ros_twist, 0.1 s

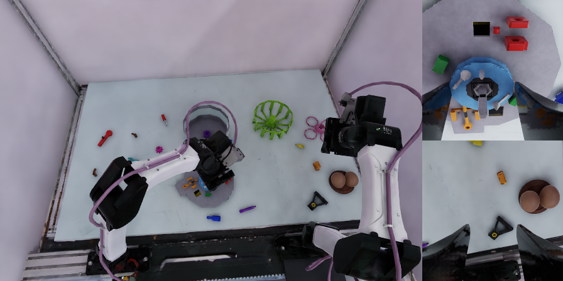R 251 -384 215, 49 -12 -86, -23 -97 0, 51. L 249 -2 41, 10 -26 -96, -90 -43 2, 71. Camera -91 5 923, 49 -2 -87, -7 -100 -1

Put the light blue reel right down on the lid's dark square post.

right_twist: {linear: {x: 0.000, y: 0.000, z: 0.000}, angular: {x: 0.00, y: 0.00, z: 0.00}}
right_gripper: {position: 0.052}
left_twist: {linear: {x: -0.007, y: 0.004, z: 0.046}, angular: {x: 0.00, y: 0.00, z: 0.00}}
left_gripper: {position: 0.060}
